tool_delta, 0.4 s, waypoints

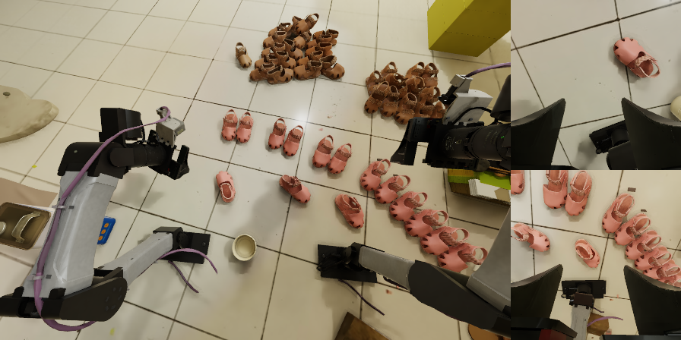R 382 413 177, 7 88 46, 99 -2 -11, 87. L -275 514 214, 25 86 43, 87 -1 -49, 78. Camera 728, -4 94 34, 100 4 0

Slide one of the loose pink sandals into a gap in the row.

L484535526484508524499
